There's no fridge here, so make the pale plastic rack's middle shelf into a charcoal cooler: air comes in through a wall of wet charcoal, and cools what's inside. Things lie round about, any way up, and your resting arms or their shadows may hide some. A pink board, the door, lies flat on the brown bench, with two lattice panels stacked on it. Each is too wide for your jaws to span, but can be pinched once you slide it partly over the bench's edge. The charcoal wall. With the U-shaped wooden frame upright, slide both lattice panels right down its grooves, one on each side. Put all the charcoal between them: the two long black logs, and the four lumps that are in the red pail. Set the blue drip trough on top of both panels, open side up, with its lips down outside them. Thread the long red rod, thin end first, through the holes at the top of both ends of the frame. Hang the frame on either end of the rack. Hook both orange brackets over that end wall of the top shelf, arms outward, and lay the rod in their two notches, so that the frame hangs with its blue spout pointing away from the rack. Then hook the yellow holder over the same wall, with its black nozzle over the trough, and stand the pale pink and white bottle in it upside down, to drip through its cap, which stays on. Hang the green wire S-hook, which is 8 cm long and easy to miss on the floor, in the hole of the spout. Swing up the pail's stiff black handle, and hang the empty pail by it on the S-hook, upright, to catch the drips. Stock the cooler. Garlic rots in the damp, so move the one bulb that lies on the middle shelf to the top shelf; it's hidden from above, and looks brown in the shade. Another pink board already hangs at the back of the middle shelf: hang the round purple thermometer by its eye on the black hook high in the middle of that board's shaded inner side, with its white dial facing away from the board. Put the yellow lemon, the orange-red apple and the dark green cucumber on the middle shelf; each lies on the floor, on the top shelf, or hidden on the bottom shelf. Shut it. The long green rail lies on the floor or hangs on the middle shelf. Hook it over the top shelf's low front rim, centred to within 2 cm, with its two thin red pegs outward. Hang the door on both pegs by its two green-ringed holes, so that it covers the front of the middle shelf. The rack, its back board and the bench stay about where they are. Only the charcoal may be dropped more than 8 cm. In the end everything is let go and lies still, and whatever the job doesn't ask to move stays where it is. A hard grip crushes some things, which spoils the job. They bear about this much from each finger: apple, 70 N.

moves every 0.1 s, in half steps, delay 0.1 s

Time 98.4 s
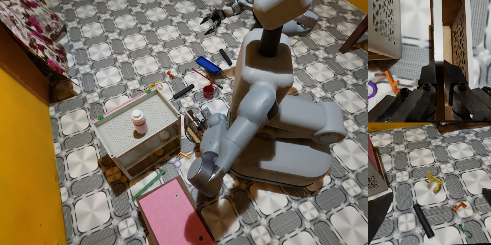C560 R528712533419556484479497598102e668684502 L523793403474588538583501555009e520690294

L502510501
L502508501
L502508501
L502510501
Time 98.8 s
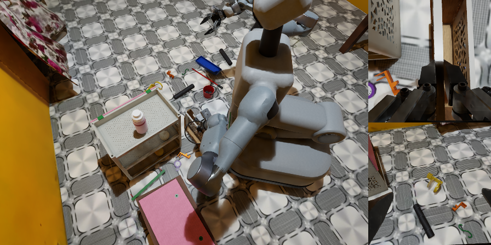C560 R528712533419556484479497598102e668684502 L523795403474588538583501555009e520691295

L502510501
L502510501
L502510501
L502510501
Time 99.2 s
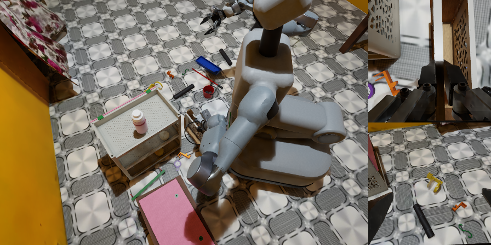C560 R528712533419556484479497598102e668684502 L523797403474588538583501555009e520691295

L502510501
L502510501
L502510501
L502510501
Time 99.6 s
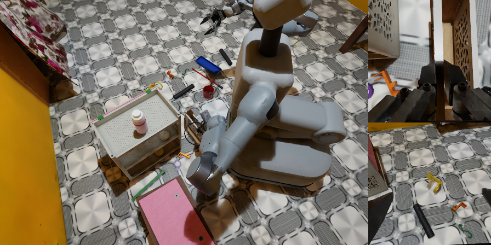C560 R528712533419556484479497598102e668684502 L522799403474588538583501555009e520692296

L502510501
L502510501
L504510502
L504510502
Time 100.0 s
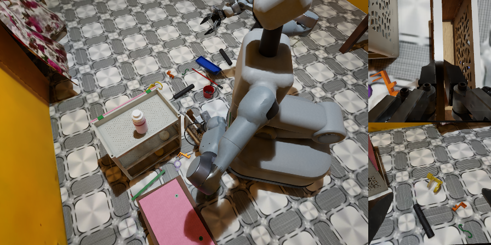C560 R528712533419556484479497598102e668684502 L522801403474588538583501555009e519693296

L504508502
L502508501
L502510501
L502510501
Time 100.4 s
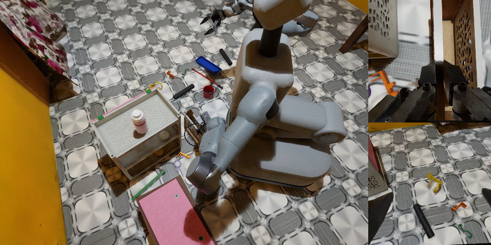C560 R528712533419556484479497598102e668684502 L522803403474588538583501555009e519694297

L504510502
L504510502
L504510502
L502510501
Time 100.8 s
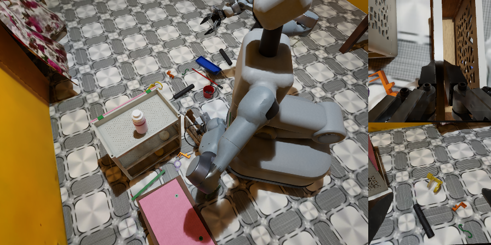C560 R528712533419556484479497598102e668684502 L522805403474588538583501555009e519695298

L502510501
L504508502
L504508502
L504510502
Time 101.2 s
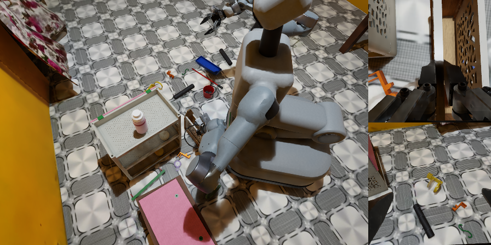C560 R528712533419556484479497598102e668684502 L522806403474588538583501555009e519696298

L504510502
L504510502
L504510502
L504510502
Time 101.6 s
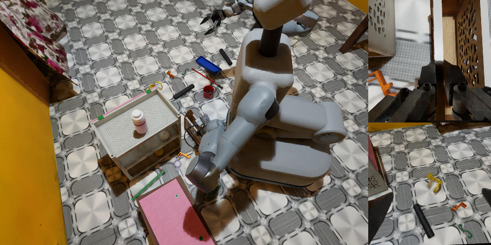C560 R528712533419556484479497598102e668684502 L522808403474588538583501556009e519697299

L504508502
L504508502
L504510502
L504510502
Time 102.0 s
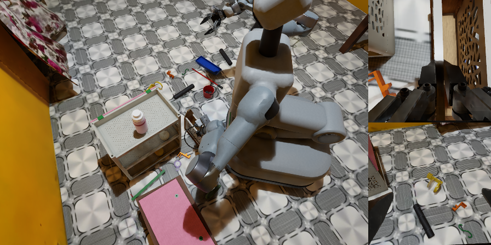C560 R528712533419556484479497598102e668684502 L522810403474588538583501556009e518698299

L504510502
L504510502
L504510502
L504510502
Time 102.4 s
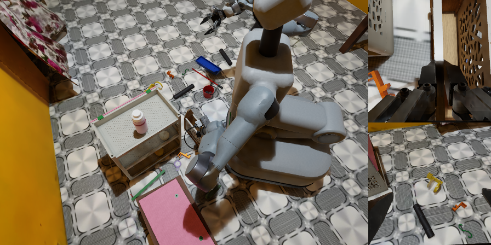C560 R528712533419556484479497598102e668684502 L522812403474588538583501556009e518699300

L504510502
L504508502
L504504502
hold
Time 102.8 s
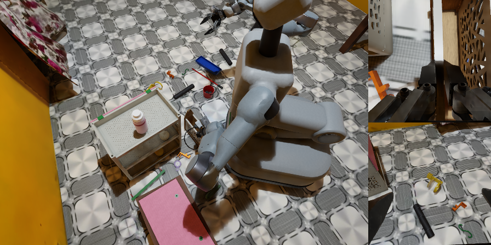C560 R528712533419556484479497598102e668684502 L522813403474588538583501556009e518699300

hold
hold
L500500500
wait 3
L500500500500500500515
L500500500500500500515
L500500500500500500513
L500500500500500500505
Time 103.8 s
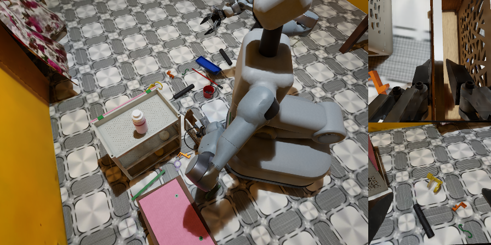C560 R528712533419556484479497598102e668684502 L522814403474588538583501555022e518699300

hold
hold
hold
L507478490
L514454480
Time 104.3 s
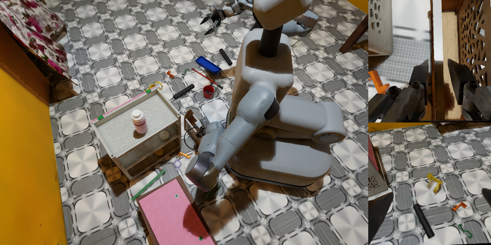C560 R528712533419556484479497598102e668684502 L523811401474589538583501556023e520697298

L519438476
L520434479
L525422472
L527412469
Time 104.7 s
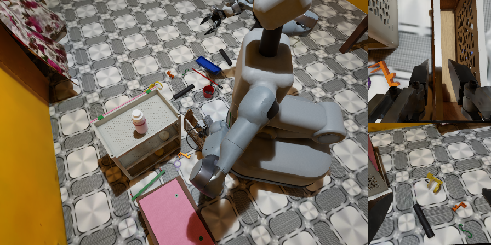C560 R528712533419556484479497598102e668684502 L526800396473589538583501555023e524691292

L520442483
L509478500
L501496503
hold
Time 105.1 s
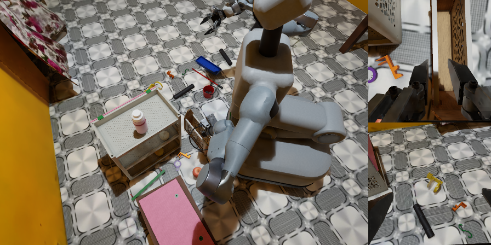C560 R528712533419556484479497598102e668684502 L529793393474589538583501556023e530683285

hold
L450502475498488508500e513488488
L326504396493460530500e545462465
L191482270488428559500e586430441
L281480321489450544500e561450459
L281432256484446553500e575444462
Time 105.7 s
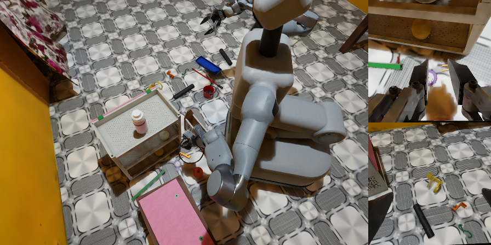C560 R528712533419556484479497598102e668684502 L488791363440578518556524579023e540675279

L353440331492462538500e554462474
L330392222481448551500e578444470
L398418326492468534500e551464483
L398382264484462541500e565454484
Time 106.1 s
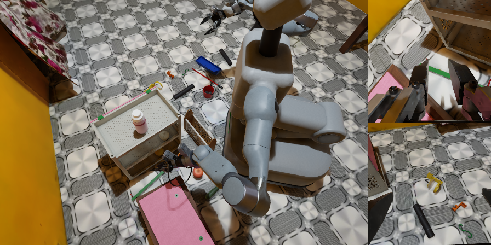C560 R528712533419556484479497598102e668684502 L456773318417555490519544588023e552667274

L429386318490470537500e553464489
L461428370489478521500e535478493
L492486480
hold
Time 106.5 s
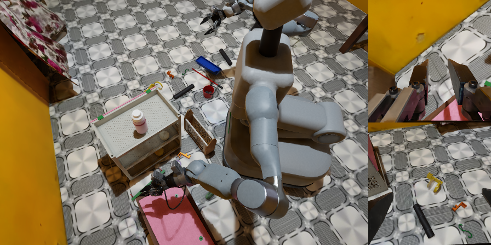C560 R528712533419556484479497598102e668684502 L447759296412541477500549587023e560662272

hold
hold
R500504504e500504500
R501518516500502500500e496514500
R501538534500506500500e491530500
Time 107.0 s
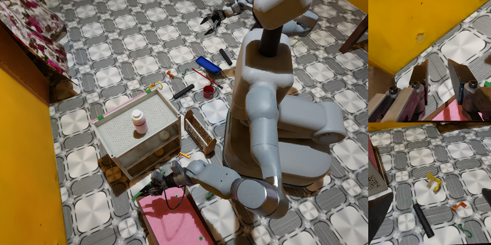C560 R529715536419557486480497598102e667687503 L447759296412541477500549587023e560662272

R500560545497506501500e485546499
R499584551497506501500e478558500
R494608551497508496500e471568499
R491630540495506493500e462576501
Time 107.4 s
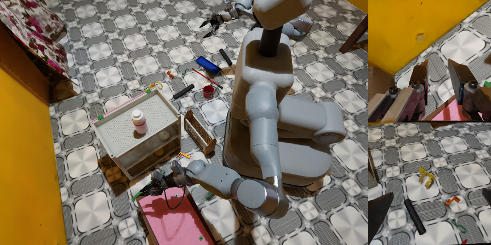C560 R528731545419558489484497599102e663697503 L447759296412541477500549587023e560662272

R481648524495500493500e452582502
R474666507494496490500e445584503
R465678484496490487500e435582505
R458682463497484485500e428580506
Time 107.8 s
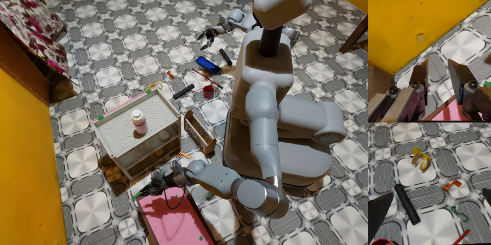C560 R524764547425565486481499598102e652712504 L447759296412541477500549587023e560662272

R452678444497480483500e420574506
R452670431501476480500e417568509
R452656422503470481500e414558510
R454640418505468482500e413550512
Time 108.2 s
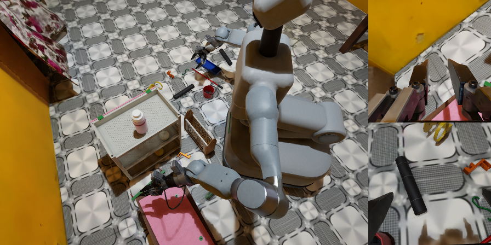C560 R515803533441576475460500592102e635726505 L447759296412541477500549587023e560662272

R459624425507468481500e416542511
R467604434508468484500e421534509
R472584445509470487500e431526507
R480566456508476488500e443518507
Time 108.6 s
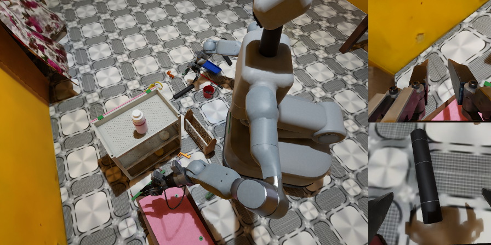C560 R510822522455584469443499582102e622732507 L447759296412541477500549587023e560662272

R484544469505482491500e457512505
R493526483503490495500e473506504
R496510494e490502502
hold
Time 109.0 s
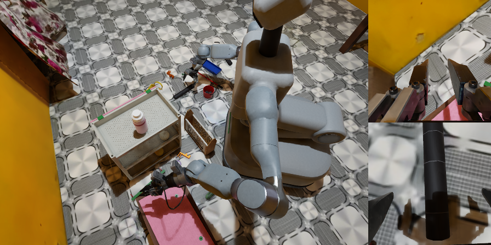C560 R508828518461586468436500577102e616734508 L447759296412541477500549587023e560662272

hold
hold
hold
R495510497500500500460
R489522495500500500460
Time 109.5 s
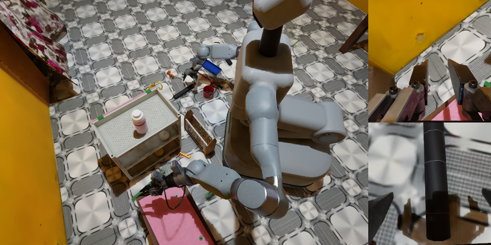C560 R507829518461587468436499577092e615735508 L447759296412541477500549587023e560662272

R492516494500500500469
R494516495500500500489
R490520493
R490522488
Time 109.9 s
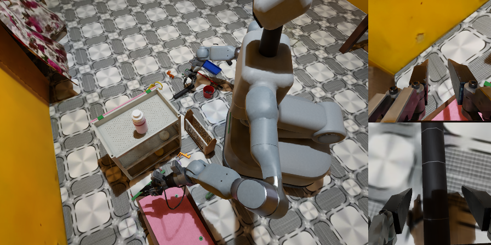C560 R505833517461587469436499577061e612736507 L447759296412541477500549587023e560662272

R489524490
R488524492
R489526490
R493518492
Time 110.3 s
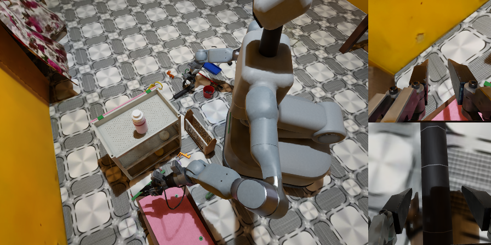C560 R503837515461587469436499577061e609738505 L447759296412541477500549587023e560662272

R493518492
R490522493
R493516492
R497506496
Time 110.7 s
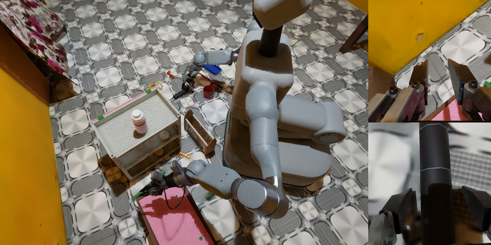C560 R502841513461587468436499577061e607739504 L447759296412541477500549587023e560662272

hold
R500500500500500500460
R500500500500500500460
R500500500500500500460
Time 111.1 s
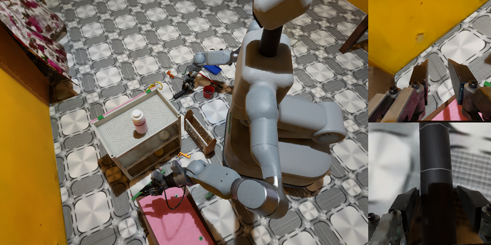C560 R502841514461587468436499577037e606739504 L447759296412541477500549587023e560662272

R500500500500500500463
R500500500500500500463
R500500500500500500463
R500482500
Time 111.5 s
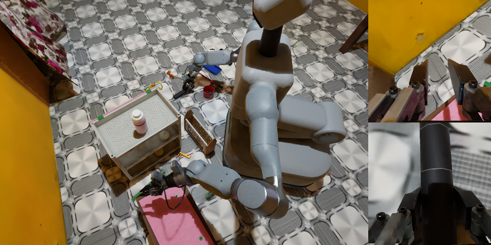C560 R502841514461587468436499577037e607739504 L447759296412541477500549587023e560662272

R500464500
R499438502
R498422504
R496446503
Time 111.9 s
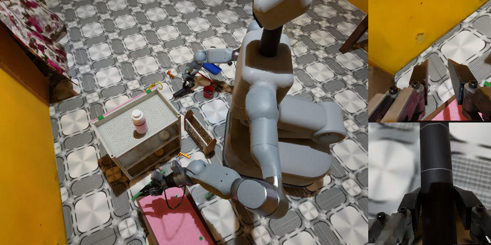C560 R502830514461587469436500577037e610737506 L447759296412541477500549587023e560662272

R496478500
R501498498
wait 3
R504466502
R509434505
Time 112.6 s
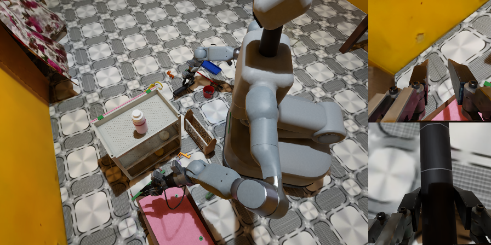C560 R502827513462587468436500577037e613735507 L447759296412541477500549587023e560662272

R507404513
R507392513
R507386513
R508386511
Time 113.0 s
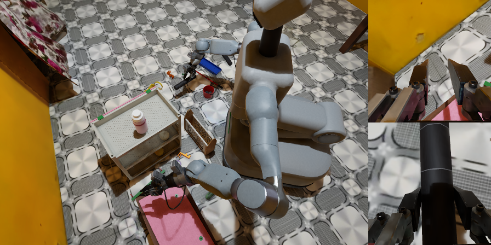C560 R504807515462587468437500577037e618730512 L447759296412541477500549587023e560662272

R510386512
R510386512
R509386513
R508386511e521438551
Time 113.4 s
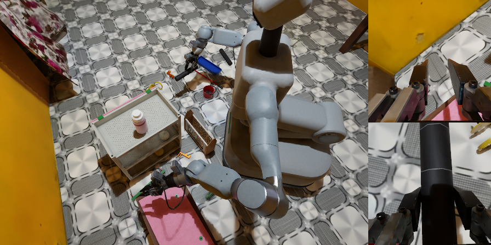C560 R507784517462587468436501577037e623723518 L447759296412541477500549587023e560662272

R504432509e514452539
R503480508
R503504499
hold
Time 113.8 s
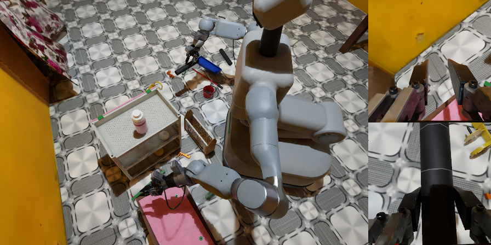C560 R508776518461586468436500577037e624718523 L447759296412541477500549587023e560662272

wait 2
R494496472496496500490e495506497
R483488393481484502490e479518494
R476466292464468504490e460536486
R484436220453452505490e440546481
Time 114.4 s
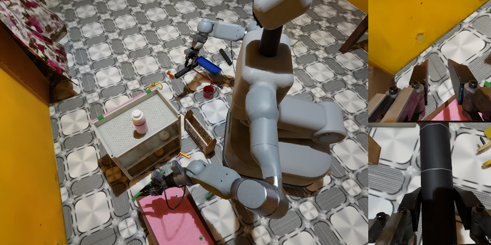C560 R505773497465581453428509569037e620721521 L447759296412541477500549587023e560662272

R508404190449440508490e423548479
R540382202451436509490e417544478
R568378243456438507490e419536479
R574396311469446504490e429526484
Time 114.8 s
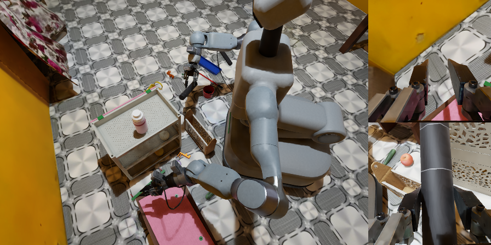C560 R513752438491556418407524527037e607729517 L447759296412541477500549587023e560662272

R555432389483466503490e451514491
R522470457494486504490e479504496
R505492491
hold
